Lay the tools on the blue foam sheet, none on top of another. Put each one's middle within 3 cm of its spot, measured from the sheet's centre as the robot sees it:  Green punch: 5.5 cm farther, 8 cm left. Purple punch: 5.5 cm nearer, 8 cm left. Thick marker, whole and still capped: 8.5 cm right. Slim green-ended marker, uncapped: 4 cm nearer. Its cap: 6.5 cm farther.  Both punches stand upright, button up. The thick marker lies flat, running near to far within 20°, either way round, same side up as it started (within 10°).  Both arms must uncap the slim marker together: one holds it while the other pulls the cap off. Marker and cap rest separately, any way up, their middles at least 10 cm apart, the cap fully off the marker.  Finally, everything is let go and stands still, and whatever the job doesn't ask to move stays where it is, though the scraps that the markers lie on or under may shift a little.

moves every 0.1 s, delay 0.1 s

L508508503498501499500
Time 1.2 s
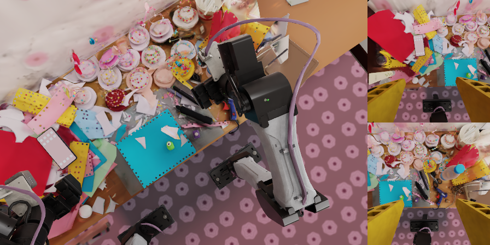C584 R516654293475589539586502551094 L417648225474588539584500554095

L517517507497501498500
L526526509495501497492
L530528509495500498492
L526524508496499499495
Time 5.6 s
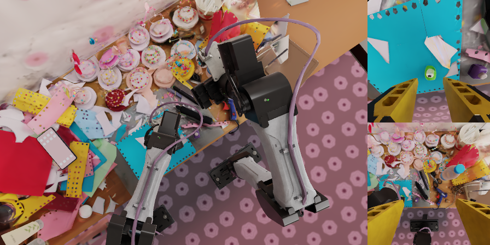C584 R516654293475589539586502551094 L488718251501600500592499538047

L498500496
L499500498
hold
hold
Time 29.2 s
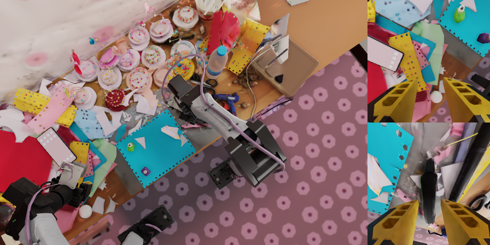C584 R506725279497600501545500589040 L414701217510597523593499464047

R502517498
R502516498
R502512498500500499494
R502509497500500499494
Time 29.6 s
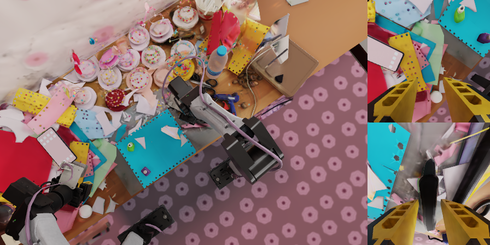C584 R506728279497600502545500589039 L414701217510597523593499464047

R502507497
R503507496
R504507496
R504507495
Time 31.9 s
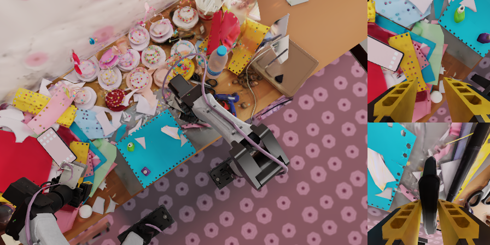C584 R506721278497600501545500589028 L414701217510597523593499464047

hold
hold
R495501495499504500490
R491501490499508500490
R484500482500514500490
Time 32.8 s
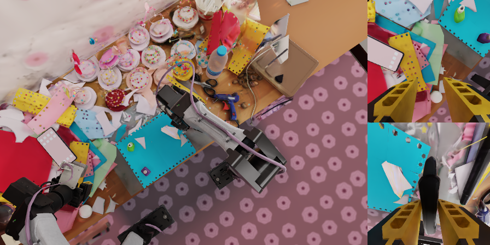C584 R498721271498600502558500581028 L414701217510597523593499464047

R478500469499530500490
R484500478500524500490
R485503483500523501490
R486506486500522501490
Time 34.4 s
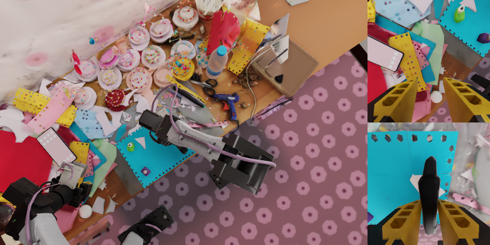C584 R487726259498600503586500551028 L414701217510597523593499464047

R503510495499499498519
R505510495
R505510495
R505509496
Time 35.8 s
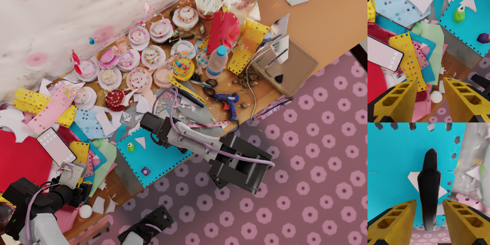C584 R488728257498600503585500552048 L414701217510597523593499464047

R507466520515489515496
R514478531516488514500
R521492540516488513495
R519497546517487513500
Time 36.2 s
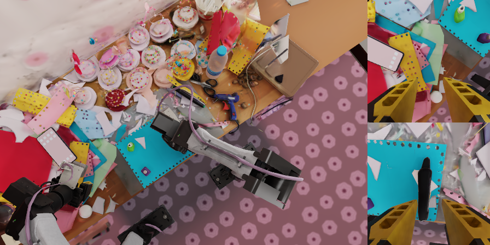C584 R491719261483598513581506559044 L414701217510597523593499464047

R508495537515487512500
R503492537516485514500
R503491540517485517500
R502491534515487515500
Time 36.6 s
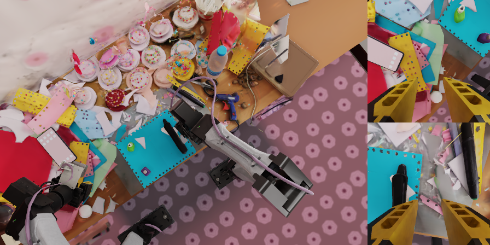C584 R499721272474594522576505565042 L414701217510597523593499464047

R502489535516487515500
R498488533516485515500
R500488532516486514500
R498488527514488512500
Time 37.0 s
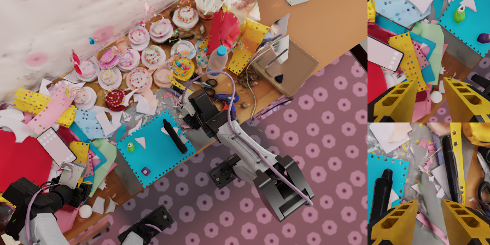C584 R503722281463589529571507570042 L414701217510597523593499464047

R495487523513488511495
R495489521511490510495
R497491518510492508500
R497492515509493507500
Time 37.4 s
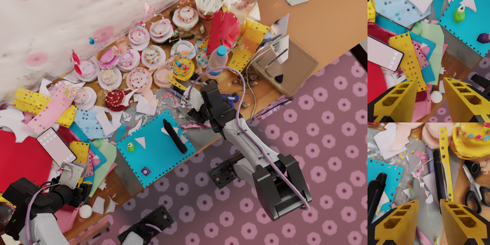C584 R505721288455583533566506575038 L414701217510597523593499464047

R497492514508493507500
R498492514508494507500
R498493514507494506500
R498492513508494506500
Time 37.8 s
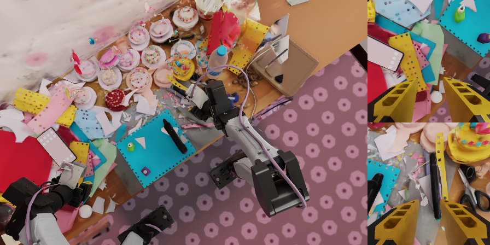C584 R506721290451580534563506577038 L414701217510597523593499464047

R497492511507495505500
R496491509506496505500
R495492507505497504500
R496492506504497503500
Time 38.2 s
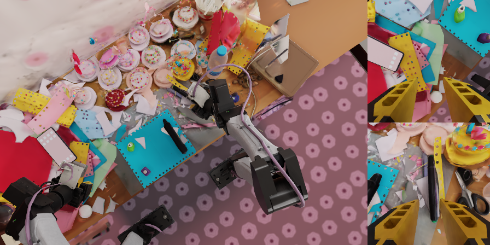C584 R506721292448578535561506579038 L414701217510597523593499464047

R496493506504498503500
R496493506504498503500
R497493506504498503500
R498495504503499502500
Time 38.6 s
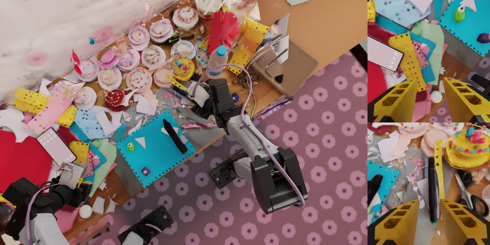C584 R505720293446577535560505580038 L414701217510597523593499464047

R499496503
R499498501
hold
hold
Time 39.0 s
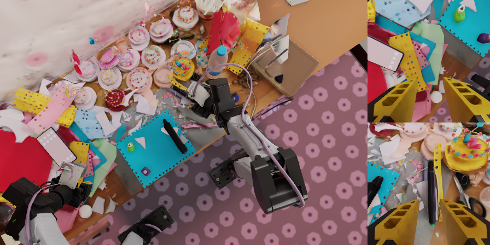C584 R505719293445575536559505580038 L414701217510597523593499464047

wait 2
R501506500500500500491
R503514501500500500491
R503518500500500500495
R503521499
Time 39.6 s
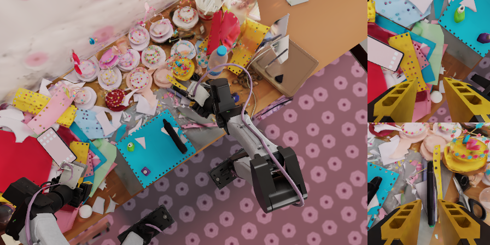C584 R505721294445575537559504580029 L414701217510597523593499464047

R501517500
R500514502
R500510502501500500494
R500506501500500500494
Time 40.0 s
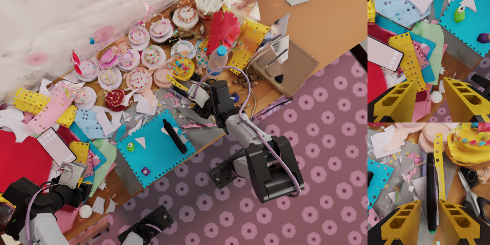C584 R505726293445575536559505581028 L414701217510597523593499464047

R500504501
R501504500
R501504499
R501504499
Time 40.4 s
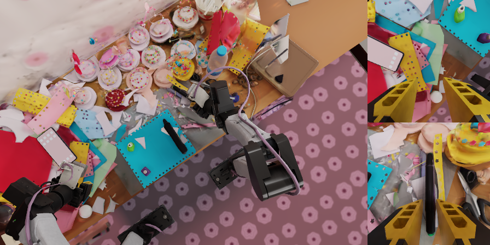C584 R505726294445575537559504581023 L414701217510597523593499464047

R501503499499500500476
R501502499499500500476
R501501499500500500482
R501501499500500499482
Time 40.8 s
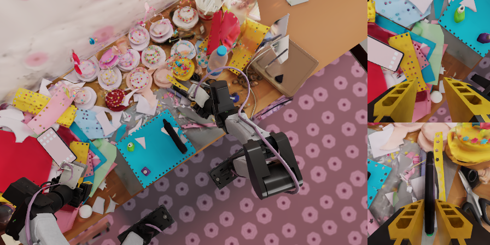C584 R505727294445575536559504581019 L414701217510597523593499464047

R501501499500500499482
R500492498500498500490
R499483497499495500490
R498474496499493500490
R496467498500492500490
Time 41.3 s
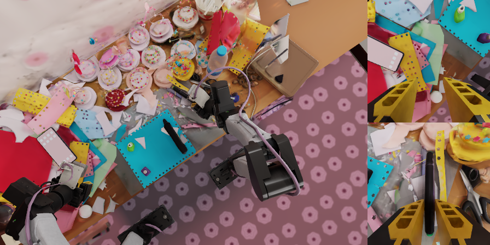C584 R506726293444576534557505582019 L414701217510597523593499464047

R496473499501494501490
R497485497500496500490
R499494495498498500490
R499495498
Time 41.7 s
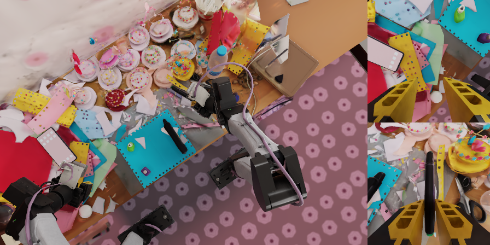C584 R505720292443575532553504585019 L414701217510597523593499464047

R498493501
R497492502
R497492503
R498492503
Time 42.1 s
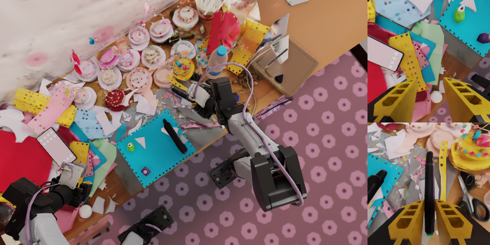C584 R505720291443576530553506585019 L414701217510597523593499464047

R498494502
R499497501
hold
hold
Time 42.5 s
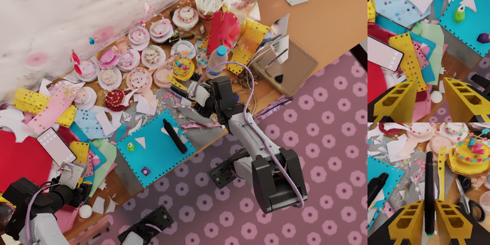C584 R505718292442575531552505585019 L414701217510597523593499464047

hold
R496500496500496500490 L506501502502503499500
R492499491500492500490 L512503505503505497500
R486497483500486500490 L521506508506509495500
R481496476500481500490 L529506513510513494500
R478496471500477500490 L534506517512515493500
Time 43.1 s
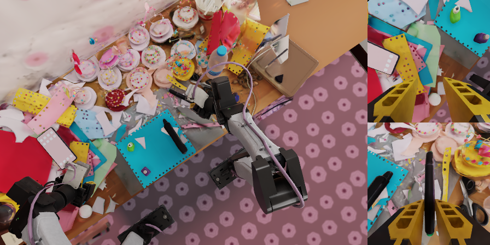C584 R503718289440575527546505589019 L418703218514596523592496460047

R477497468500475500490 L536505520514516492500
R478499467500475500490 L536505522516517492500
R478500466499474500490 L537505521516517492500
R478501466499474500490 L538505521516517492500
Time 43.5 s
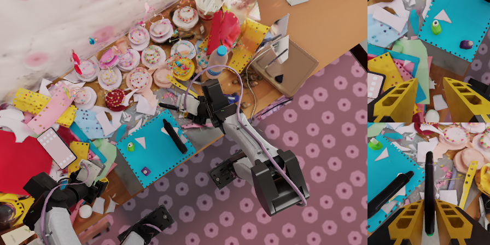C584 R495716280435575512522504597019 L429707221526592529584493446047

R478501466499474500490 L537503522517517492500
R479504465498474499490 L537503522517517491500
R480506464497475499490 L537504521517516491500
R480506464497475499490 L538505521516516490500
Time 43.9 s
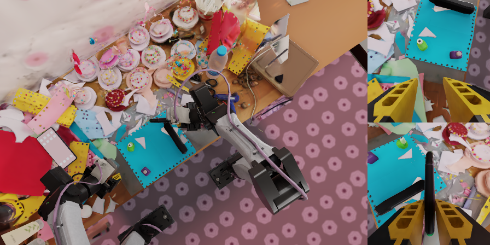C584 R488715269433574495495502600018 L440709225539586534573494432047

R480505464497475499490 L538506520516516489500
R481505464497475498490 L535506519514515489500
R482505465497475498490 L532506517513514490500
R485505468497477498490 L530505518510509493500
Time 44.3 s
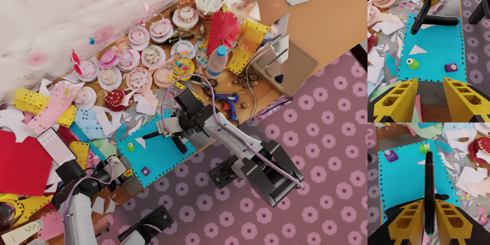C584 R480715259437575478469502595018 L451712229551578536561497421047

R489506471497481498490 L527504519508505495500
R492506475497484498490 L524504518505502496500
R498506482497490498490 L514501514504499496500
R501506489497494498490 L511500513503498496500
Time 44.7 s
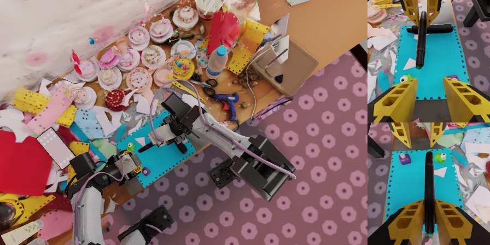C584 R476715251442575467451501587018 L459714233556574536554500416047

R504505493497498497490 L511500511502497496500
R504505493496498497490 L512500510501498496500
R503505494496499497490 L512500509501499496500
R503506494496499497490 L510499509501498497500
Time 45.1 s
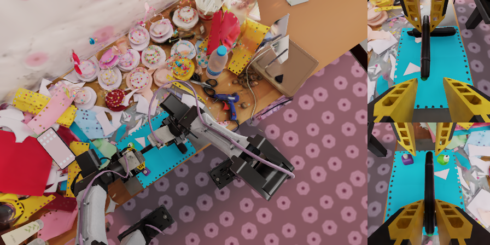C584 R476715250443575465449501586018 L462715236556574537555501416047

R503505494497499498490 L511500508501499497500
R502503495 L511501507501499497500
R501501497 L509500507501499497500
R501501498 L506499505501499497500
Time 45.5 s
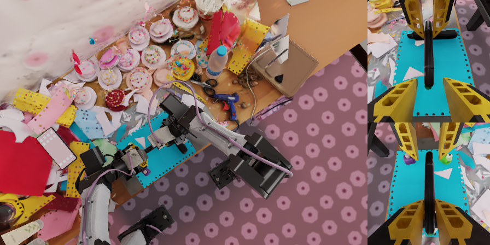C584 R476716249445575463448504585018 L464715238556573538555501416047

R501501499 L504499503501499497500
R501502499 L504499502500499497500
R501502499 L504499501
L504499501
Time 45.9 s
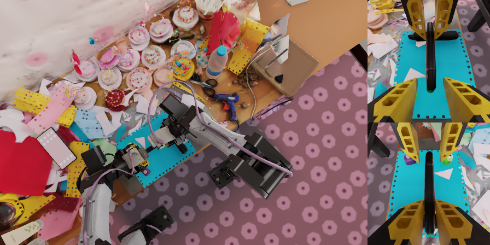C584 R476716249445575462448504585018 L465715239556573539556501417047

L504499501
L503500501
L502500500
hold
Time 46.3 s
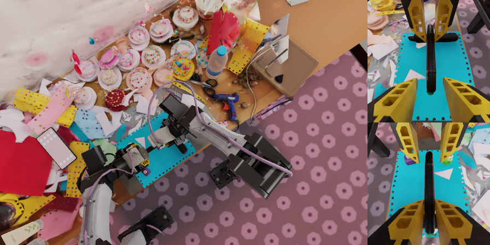C584 R476716249445575462448505585018 L465715239557572539556500417047

hold
hold
hold
hold
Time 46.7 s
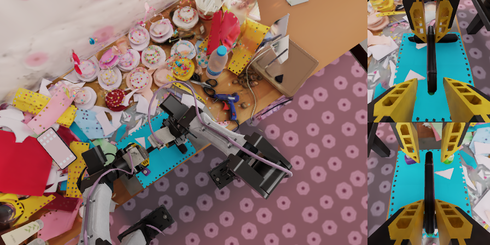C584 R476716249445575462448505585018 L466715239558572539556500417047

hold
hold
L501501499500500500483
L502500499500500500483
L502500499500500500461
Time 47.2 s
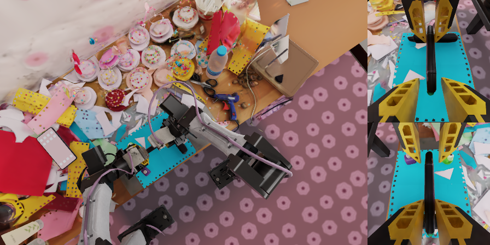C584 R476716249445575462448505585018 L466715239558572539556499417035

L501499501501500501470
L500498501501500501483
L500498501501500501483
L500498502501500501483
R503499503 L495498499
R506499505 L491498496
R509499507 L487498493
R511499507 L485498491
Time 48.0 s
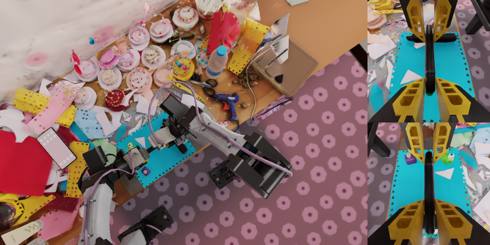C584 R476716248445574462447505585018 L466715238559571538556499417018

R512500508 L484499491
R514501510 L482501490500500503490
R516503511502501496490 L480504489498500505490
R518505512503502495490 L478506488497500507490
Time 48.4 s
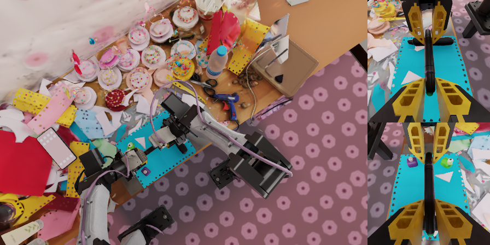C584 R476715248442571459446504584018 L466713238563566541555499417018

R520506514504502494490 L476508488496500508490
R521507514504502493490 L475510487496499508490
R519507512504502493490 L479510489495500508490
R511504505503500495490 L490507493496502506490
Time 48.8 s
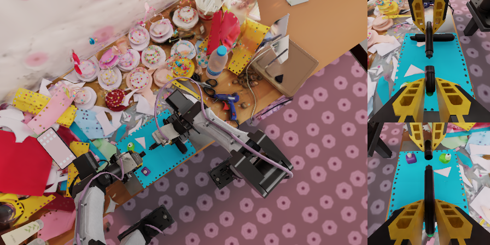C584 R479715251442572461448504585018 L461713236560568542557500418018

R507502503502500496490 L493504496497502504490
R505502502502500497490 L493503498498501503490
R505501503502500497490 L494502498498501503490
R504501503 L493502498498500503490
